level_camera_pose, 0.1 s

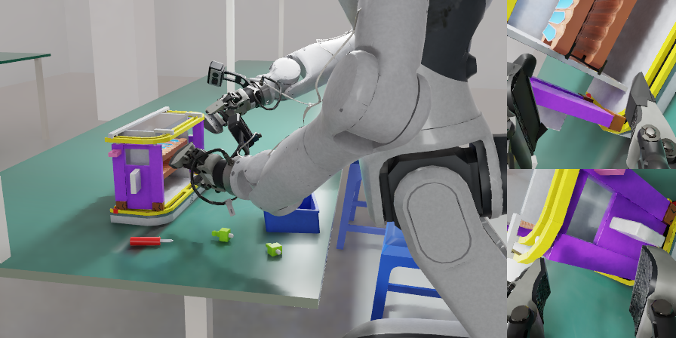R -113 292 1409, -80 32 -52, -15 73 67, 58. L -136 335 1123, -70 9 70, 46 81 36, 58. Camera 452, 0 29 96, 100 0 0
R472573602420532448485573567058 L466584531430509570546581536058

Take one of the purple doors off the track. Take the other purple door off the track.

R472582604411525461505589546058 L466583526429522567565556552058
